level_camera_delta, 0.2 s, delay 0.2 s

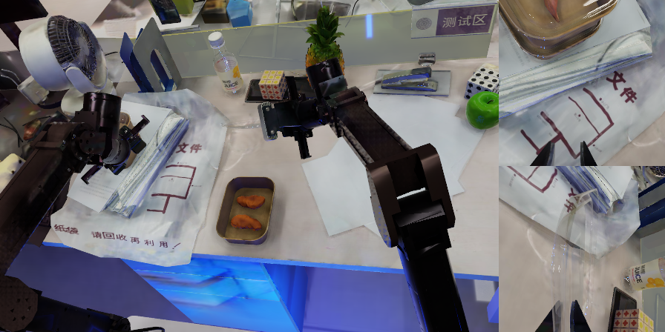R -122 683 636, -81 47 35, -4 -64 77, 5. L -426 626 571, -21 79 57, 79 -20 58, 15. Camera 834, -20 77 60, 97 24 0

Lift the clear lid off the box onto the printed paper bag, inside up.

R486549540556465465495 L431472545502449498497
